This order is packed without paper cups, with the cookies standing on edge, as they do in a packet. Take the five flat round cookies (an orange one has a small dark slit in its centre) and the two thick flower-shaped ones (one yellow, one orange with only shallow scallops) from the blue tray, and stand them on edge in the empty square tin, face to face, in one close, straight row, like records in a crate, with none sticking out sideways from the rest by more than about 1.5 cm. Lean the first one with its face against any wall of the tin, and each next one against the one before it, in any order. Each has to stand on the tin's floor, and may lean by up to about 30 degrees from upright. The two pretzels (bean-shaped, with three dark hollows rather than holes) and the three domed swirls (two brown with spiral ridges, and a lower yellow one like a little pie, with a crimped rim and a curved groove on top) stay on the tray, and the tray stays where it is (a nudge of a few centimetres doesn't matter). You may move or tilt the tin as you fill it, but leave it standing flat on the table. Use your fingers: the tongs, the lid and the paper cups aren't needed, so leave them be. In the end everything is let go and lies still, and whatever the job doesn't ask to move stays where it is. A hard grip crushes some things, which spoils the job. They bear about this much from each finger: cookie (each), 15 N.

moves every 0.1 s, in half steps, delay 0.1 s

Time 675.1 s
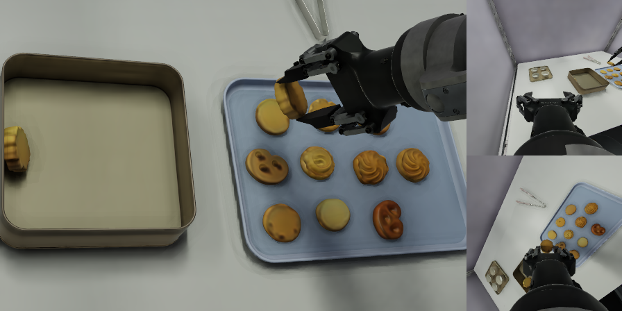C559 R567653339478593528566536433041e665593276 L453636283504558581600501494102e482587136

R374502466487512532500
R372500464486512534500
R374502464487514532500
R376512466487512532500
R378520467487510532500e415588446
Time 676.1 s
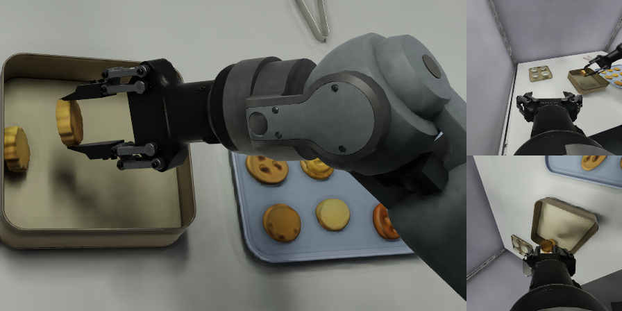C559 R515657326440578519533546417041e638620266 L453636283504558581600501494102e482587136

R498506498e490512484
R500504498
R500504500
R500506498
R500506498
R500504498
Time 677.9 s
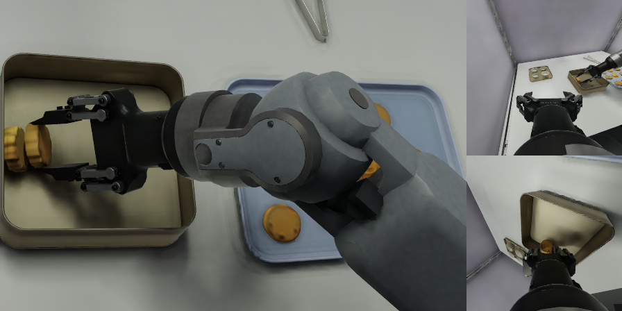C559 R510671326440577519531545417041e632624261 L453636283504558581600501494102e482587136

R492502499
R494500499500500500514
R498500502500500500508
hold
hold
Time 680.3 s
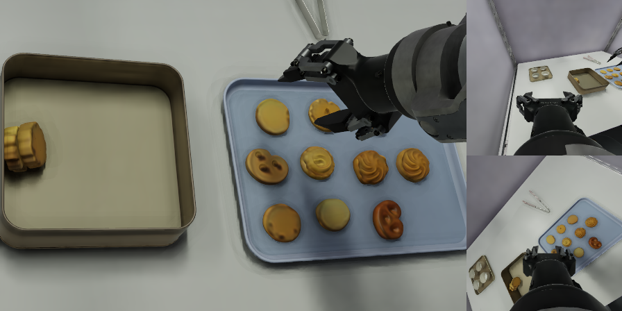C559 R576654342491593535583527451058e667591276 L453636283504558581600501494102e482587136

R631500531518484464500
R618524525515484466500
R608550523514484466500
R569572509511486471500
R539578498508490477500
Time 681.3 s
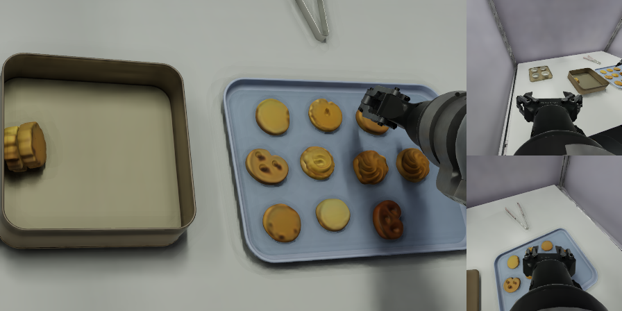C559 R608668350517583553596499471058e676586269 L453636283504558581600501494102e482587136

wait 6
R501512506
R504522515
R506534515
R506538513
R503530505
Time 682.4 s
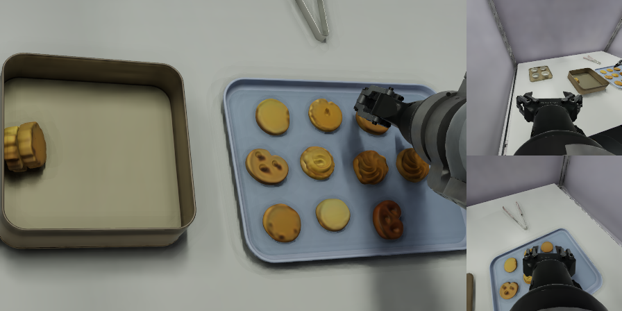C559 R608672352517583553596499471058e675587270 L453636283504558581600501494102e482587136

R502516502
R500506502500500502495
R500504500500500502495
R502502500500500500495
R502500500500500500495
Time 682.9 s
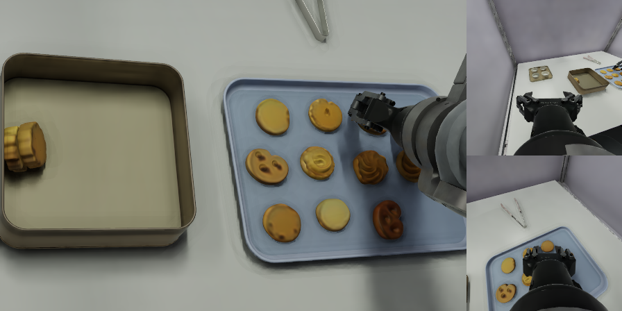C559 R608676352517584552596499471054e674588270 L453636283504558581600501494102e482587136

R502500502500500500495
R502500500500500500495
R502500500500500500495
R500500500500500500495
R500500500500500500495
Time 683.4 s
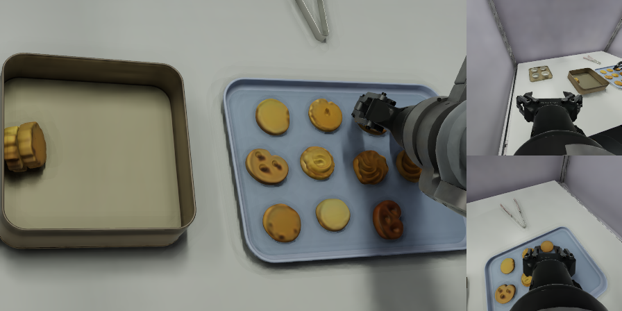C559 R609676352517583552596499471047e674588270 L453636283504558581600501494102e482587136

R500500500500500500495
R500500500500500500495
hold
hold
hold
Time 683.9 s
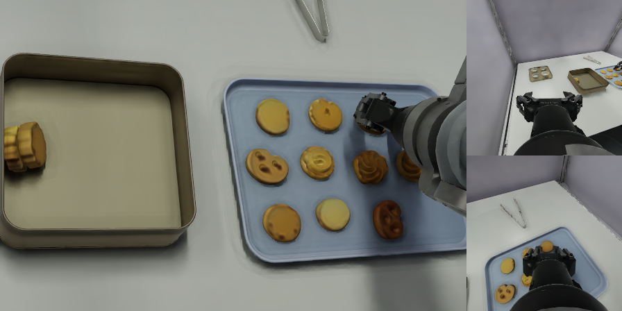C559 R609676352517583552596499471042e674587270 L453636283504558581600501494102e482587136

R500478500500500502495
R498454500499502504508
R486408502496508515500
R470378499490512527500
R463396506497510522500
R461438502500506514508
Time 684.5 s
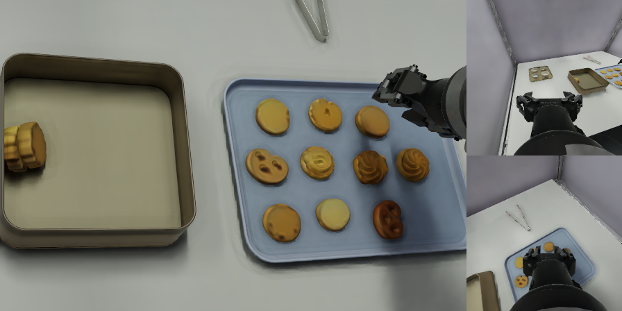C559 R605660351510588546593508464041e677583270 L453636283504558581600501494102e482587136

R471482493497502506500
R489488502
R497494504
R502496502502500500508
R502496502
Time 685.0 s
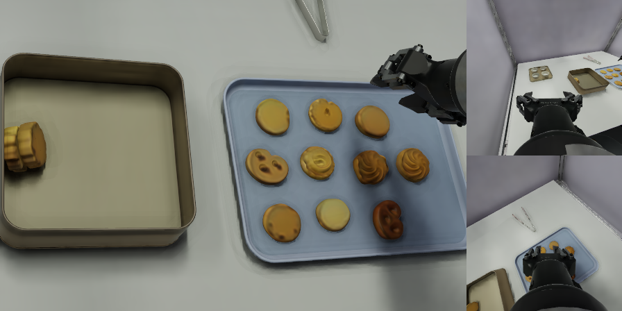C559 R601655350507589545592511463039e676582271 L453636283504558581600501494102e482587136

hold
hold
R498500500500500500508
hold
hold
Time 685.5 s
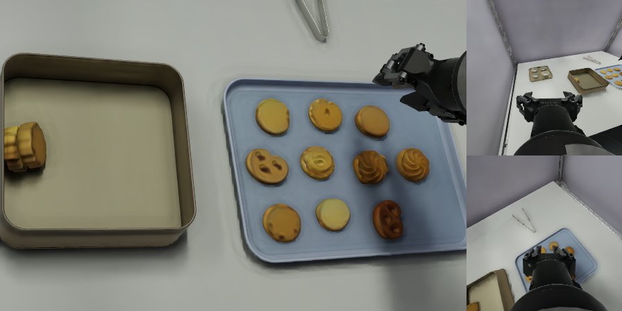C559 R601655350507589545592512463037e677582271 L453636283504558581600501494102e482587136

hold
R500500500500500500508
R511516498501502494523
R521532493504506488523
R527562484505510481517
R529580482506512475505
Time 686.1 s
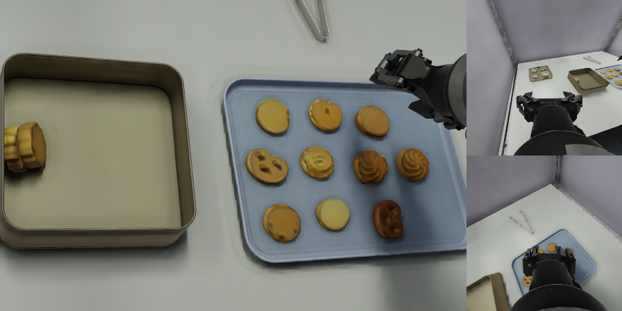C559 R604658351514587548591508460056e675584271 L453636283504558581600501494102e482587136

R515566482503508482500
R506540489500504490500
R504514499e494494513
R500506498e500490510
hold
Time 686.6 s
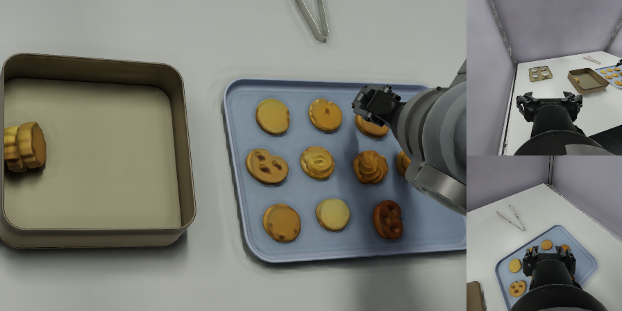C559 R607668348525583549590499455058e671589273 L453636283504558581600501494102e482587136

R504500503
R504502501
R504502501
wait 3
R505510507
R508522513
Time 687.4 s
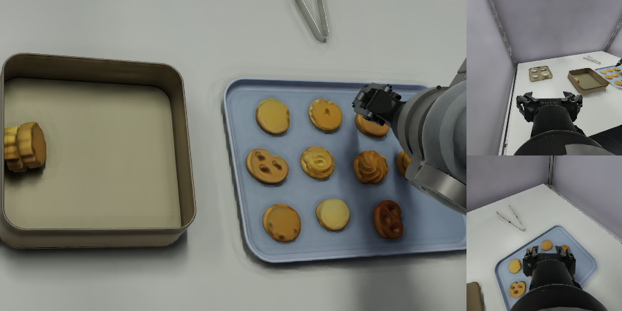C559 R607669349526583549590499455058e671589274 L453636283504558581600501494102e482587136

R510534514
R507540509
R502530502
R500518498
R498508498500500502495e501490508
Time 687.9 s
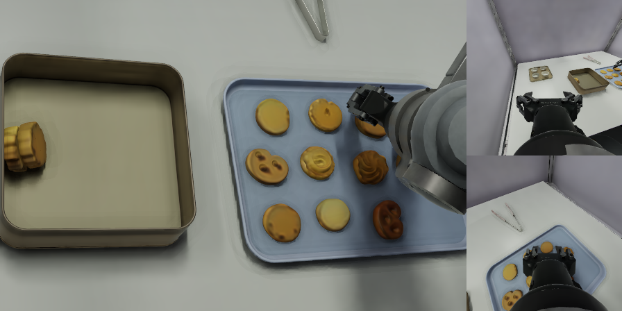C559 R609675352526583549589499455058e670590274 L453636283504558581600501494102e482587136

R498506498500500502495e502486511
R502500502500500500495
R500500500500500500495
R498500498500500500495
R498500498500500500495
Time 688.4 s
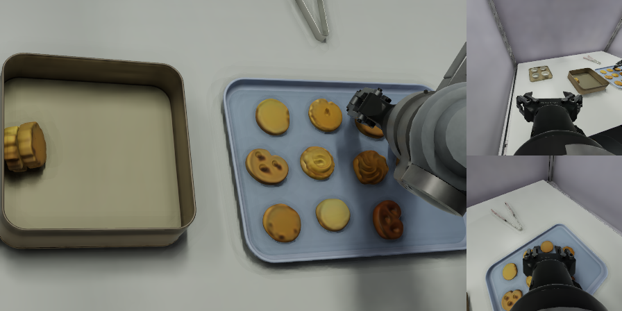C559 R609676351525583549589499455052e670588275 L453636283504558581600501494102e482587136

R498500500500500500495
R498500500500500500495
R498500500500500500495
R498500500500500500495
R500500500500500500495
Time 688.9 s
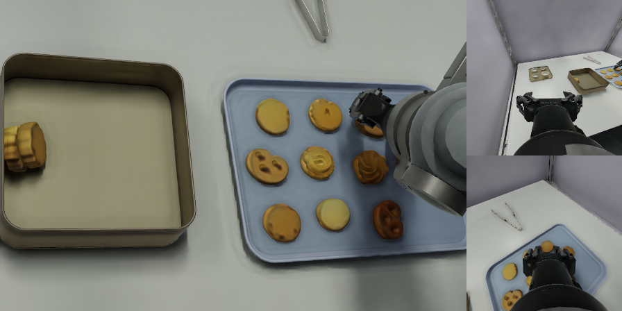C559 R609676351525583549589499455044e670588275 L453636283504558581600501494102e482587136

hold
hold
hold
R500478500500500502495
R500456500497500504508
R486410500496506515500
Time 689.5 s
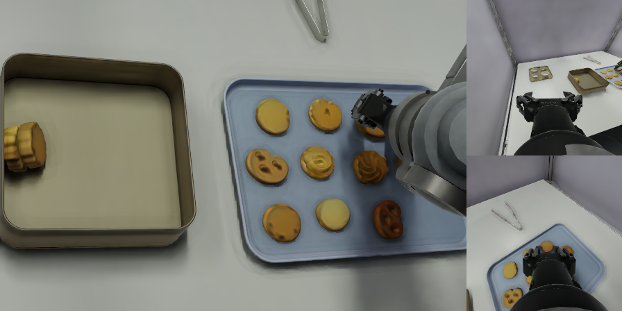C559 R609674351525584548589499455042e671587275 L453636283504558581600501494102e482587136

R472378500494510527500
R461400504496506524500
R462442500498504514500
R473482494499502506500
R488490502e499492508
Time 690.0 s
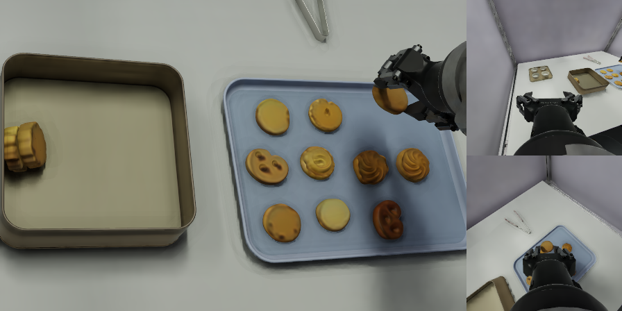C559 R602656349514590542586510450042e674581275 L453636283504558581600501494102e482587136

R498496502e503490505
hold
hold
hold
R483498495497502508500
R463498490494504513500
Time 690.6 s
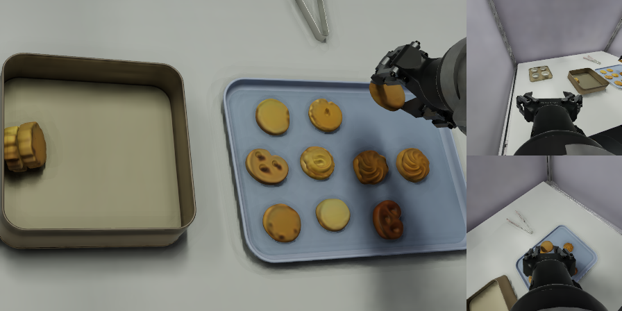C559 R601655349513590542586511449042e673581277 L453636283504558581600501494102e482587136

R418496481492510527500
R379498469488514539500
R360496464485514544500e464528523
R360494464483514544500e463530518
R364494466485516544500
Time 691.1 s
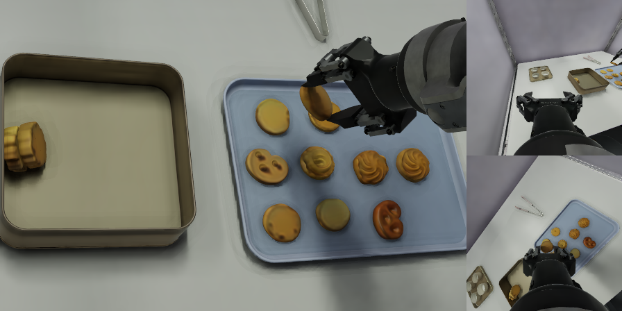C559 R575654341490594532574528439042e667587279 L453636283504558581600501494102e482587136

R362496466485516544500
R363500460483516544500
R360498462483516544500
R364506462481516544500e429602452
R368514465481516544500e418614430
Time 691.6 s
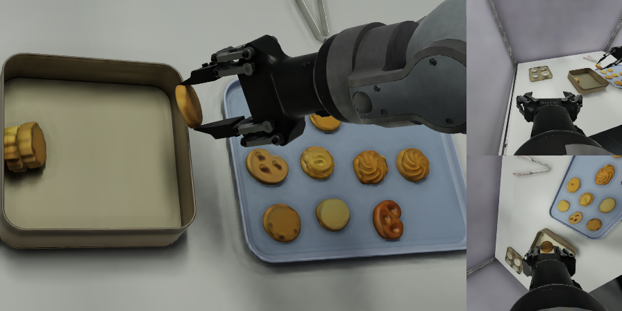C559 R540652333457587523550544425042e656600278 L453636283504558581600501494102e482587136

R391528471484514538500
R418538479487510528500
R457530491492506515500e457548451
R481520495495504507500e466536460
R492506499
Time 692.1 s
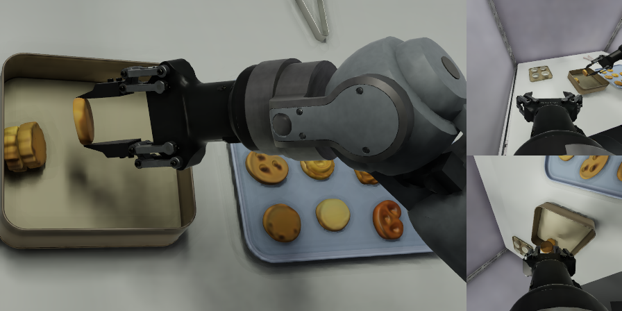C559 R519658327438576519532547417042e642619265 L453636283504558581600501494102e482587136

R500504500
hold
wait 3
R496514501
R494528499
R490548496
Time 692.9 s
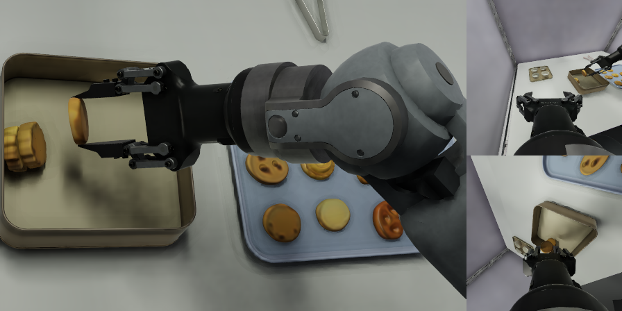C559 R518659328437575520530547417042e640621262 L453636283504558581600501494102e482587136

R485562494e474522474
R481560491e468522475
R477548492
R484526498
R489512494
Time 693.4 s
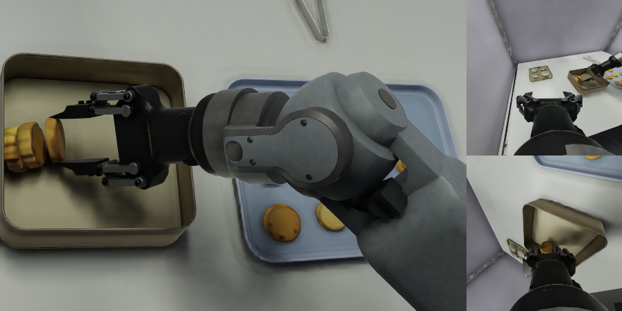C559 R514671327437576520530547417042e635624258 L453636283504558581600501494102e482587136

R490504496
R490504496
R494504497500500498514
R498502500500500498508
hold
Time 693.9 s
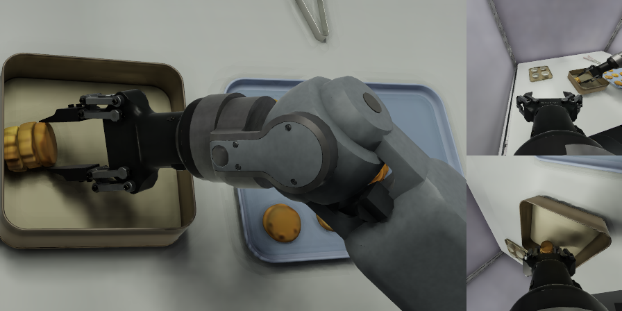C559 R513672327438576520530546417048e634625258 L453636283504558581600501494102e482587136

hold
hold
hold
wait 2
R506486501
R514472502
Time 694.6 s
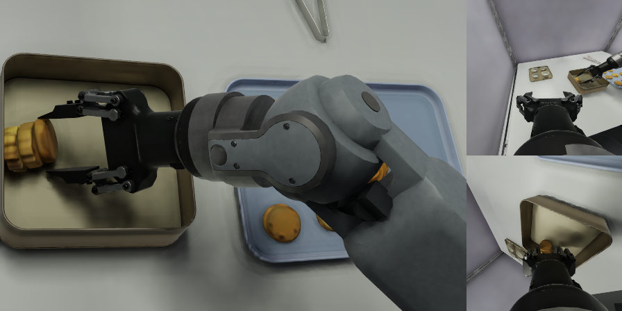C559 R513672326438576519531546417050e634624259 L453636283504558581600501494102e482587136

R537436508508490487500
R561408514517482472500
R581404527523478467509
R595426527526476466509
R614462534524476461506
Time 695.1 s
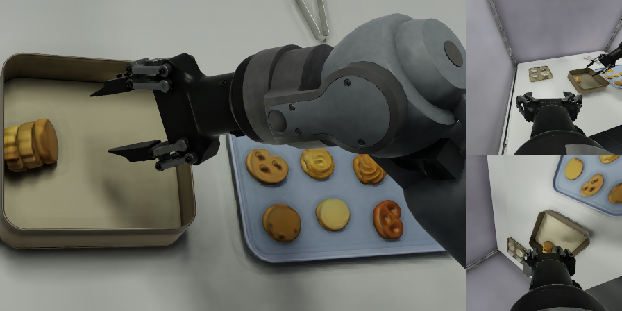C559 R527657329452585520549545426054e641616270 L453636283504558581600501494102e482587136

R616478536524474461500
R622492535522476461500
R622496533522476461500
R622498533522476461500e566428517
R622498533522476461500e565426512
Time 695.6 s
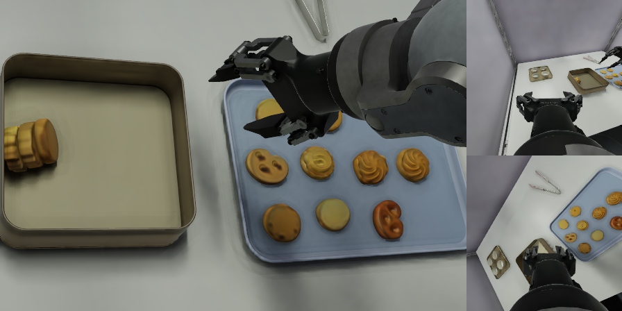C559 R557654337478593530578536449058e656601277 L453636283504558581600501494102e482587136

R624496536523476459500
R620500533520476461500
R607526527520476461500
R598552523520478463500
R558572505513480470500
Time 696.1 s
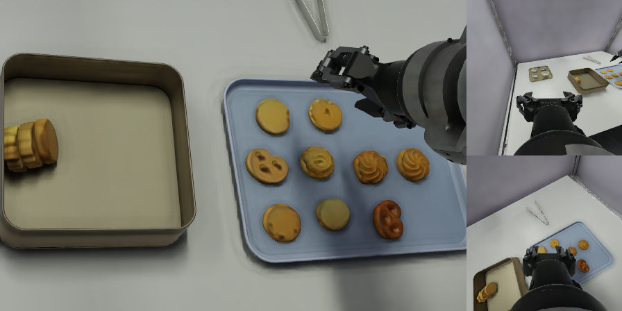C559 R586656347502588548595513472058e669589276 L453636283504558581600501494102e482587136

R535576499510486475500
R507552493504492485500
R500530490501496494500
R498510498e499494506
R503506496e501490506
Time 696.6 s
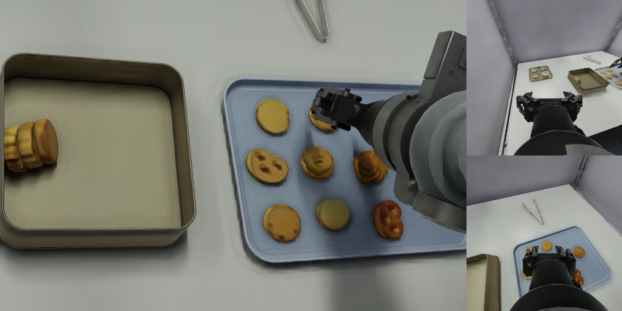C559 R592668347511583554598500481058e669590274 L453636283504558581600501494102e482587136

hold
hold
hold
hold
R501512508500500500496
R501522516
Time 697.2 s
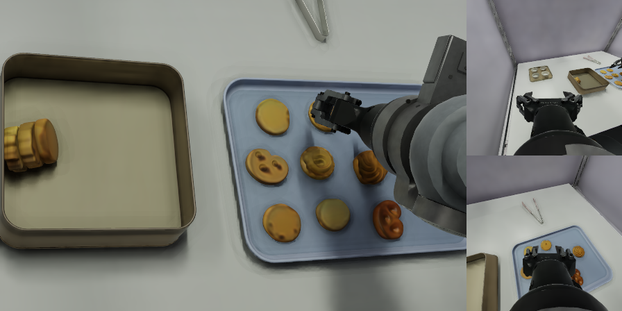C559 R592668347511583554598499481058e669589275 L453636283504558581600501494102e482587136

R503532517
R502538512
R501532504
R502520500
R500508500500500500495
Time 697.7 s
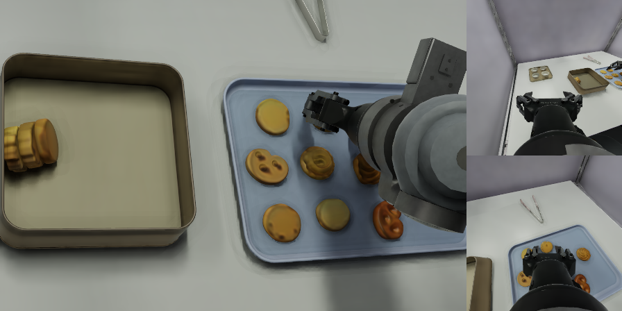C559 R592675351511583554598499481055e668591275 L453636283504558581600501494102e482587136

R500506498500500500495
R498504498500500500495
R500504498498500500495
R500502498498500500495
R500500500500500500495
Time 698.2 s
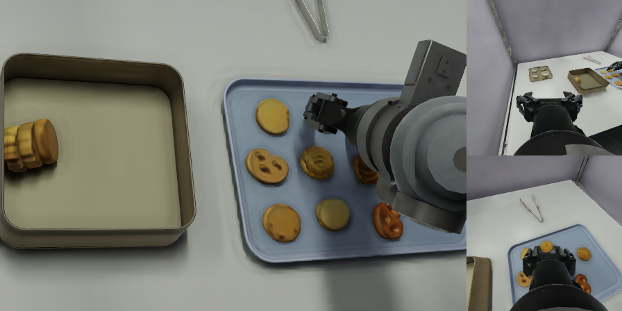C559 R593676350511583554598499481048e668591275 L453636283504558581600501494102e482587136

R498500500500500500495
R498500500500500500495
R500500500500500500495
R502500500500500500495
hold
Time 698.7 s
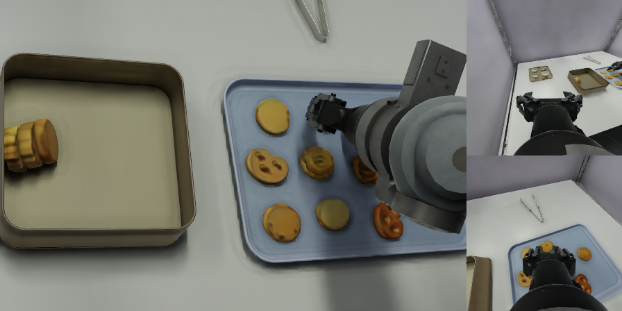C559 R592676351511583554598499481041e668591275 L453636283504558581600501494102e482587136

hold
R500478500500500502495
R500456498498502502508
R484410499494508515500
R466378499490514527500
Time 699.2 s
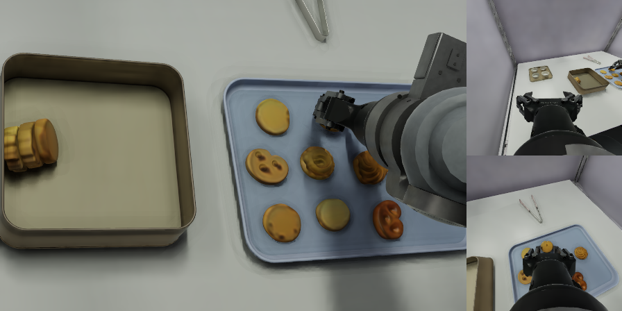C559 R592671349510585551598501479040e669590276 L453636283504558581600501494102e482587136

R463396504494512523500
R458440499498506516500
R475480494497502508500
R486488500
R498494502
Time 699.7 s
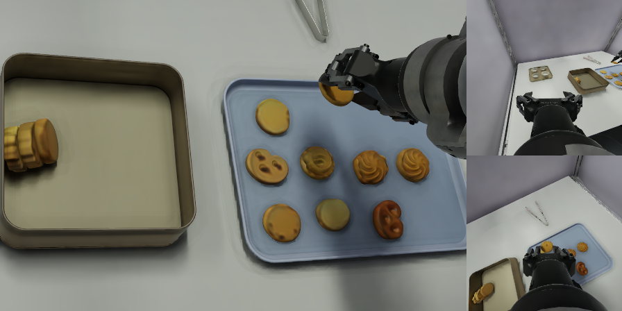C559 R585655348501589545595513472040e670586277 L453636283504558581600501494102e482587136

R498496502
R498496502
R498496502
R498496502
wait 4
R488500496497504504500
R475500492494506509500
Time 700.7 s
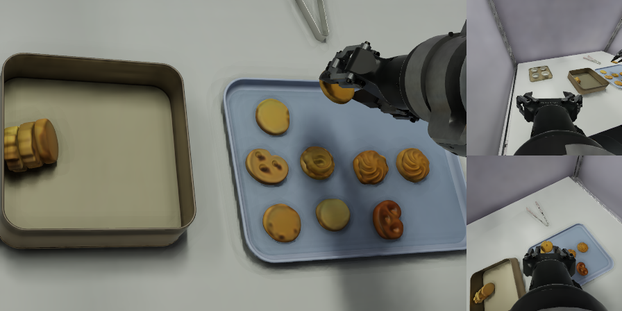C559 R585655348501589545595513472040e669586278 L453636283504558581600501494102e482587136

R444498483488512522500
R423500476483520532500e479512515
R409500472482522536500e475516514
R409498474482520536500
R407498471480522537500
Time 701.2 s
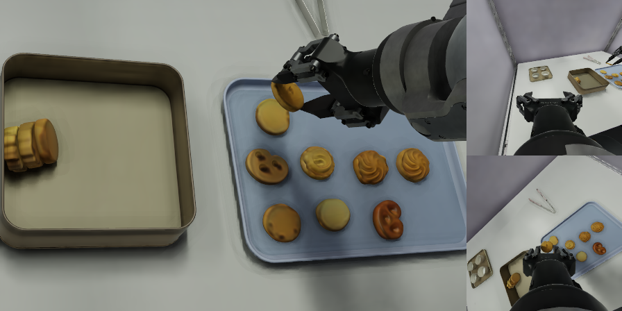C559 R568654342485593535584530456040e664590280 L453636283504558581600501494102e482587136

R409500472480522537500
R410500470480522537500
R410502470478522537500
R408504469478522537500
R409506472480522537500
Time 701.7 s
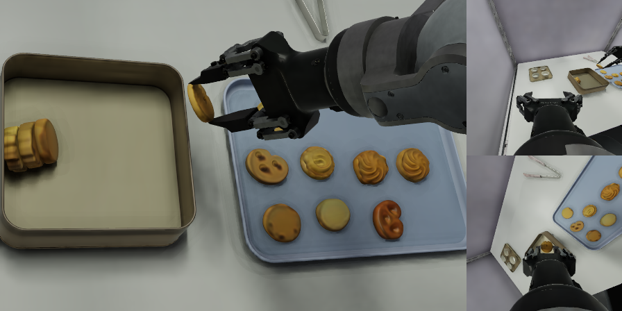C559 R544652334459588523561545435040e657600277 L453636283504558581600501494102e482587136

R411516472480522535500
R413526472478522535500e440588430
R430532479481518529500e439584424
R448534484484516524500
R474524496492510513500
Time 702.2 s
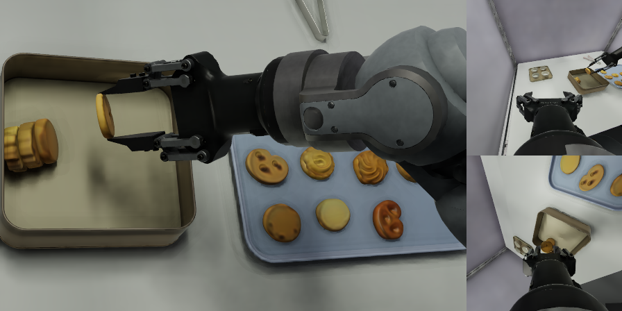C559 R523656328438576519534548419040e646616265 L453636283504558581600501494102e482587136

R486518496495504507500e475528466
R496508499e482520475
R498508498
R502506500
R502506498
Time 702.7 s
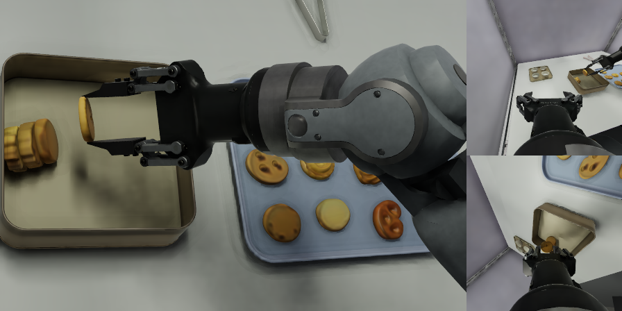C559 R520658328435573519529547417040e642621259 L453636283504558581600501494102e482587136

R502504498
R502504498
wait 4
R498514502
R494528501
R488548496
R483560491e470522471
R481558491e464524472
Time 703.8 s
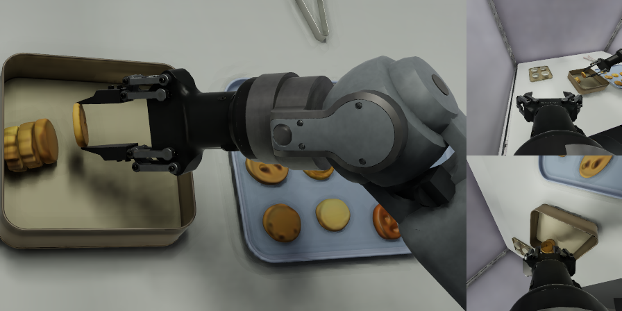C559 R519664329435573519529548417040e640622258 L453636283504558581600501494102e482587136

R477546492
R482522499
R486510496
R488502498
R490502498
